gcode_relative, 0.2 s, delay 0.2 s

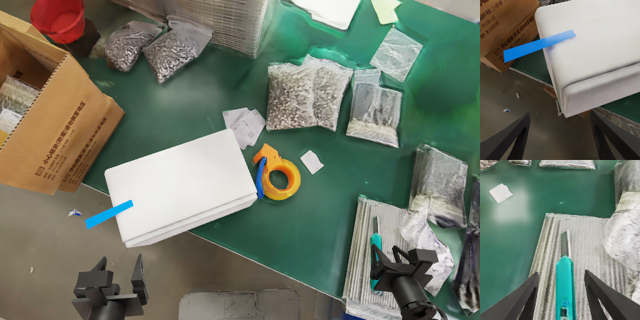R 355 -332 81, 75 -8 -66, -15 -99 -5, 50. L 366 257 178, 80 3 -60, 0 -100 -4, 66. Camera 404 53 765, 27 -6 -96, -5 -100 5

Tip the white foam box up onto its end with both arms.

T1 G91 G1 X10.1 Y13.2 Z16.1 A3.2 B-0.5 C2.9 S59.1
T2 G91 G1 X0.0 Y0.0 Z0.0 A0.0 B0.0 C0.0 S25.4
